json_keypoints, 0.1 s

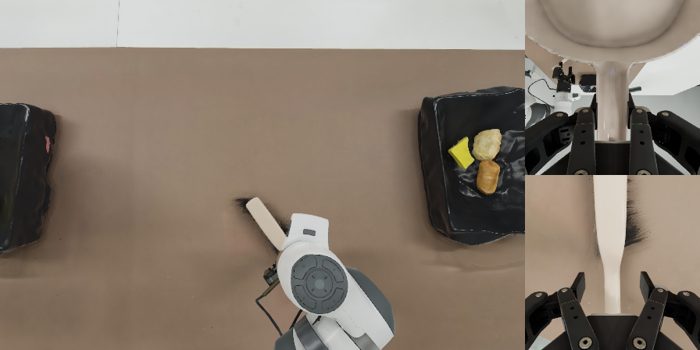R 407 -65 92, -1 -2 -100, 57 -82 1, 68. L 605 529 414, 10 -79 -60, 99 11 2, 30. Camera 496 25 856, 12 -4 -99, -1 -100 3
{"right": {"points": [407.9, -62.6, 212.4, 382.5, -28.7, 91.9, 432.0, -100.9, 92.9]}, "left": {"points": [593.1, 624.2, 485.9, 630.2, 531.6, 414.6, 580.2, 526.2, 413.5]}}

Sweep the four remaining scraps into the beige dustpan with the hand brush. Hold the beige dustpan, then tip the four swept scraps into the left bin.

{"right": {"points": [399.2, -68.3, 265.3, 373.5, -32.7, 145.2, 423.6, -105.5, 145.4]}, "left": {"points": [597.7, 593.1, 499.0, 610.7, 503.1, 420.0, 590.3, 502.5, 420.0]}}
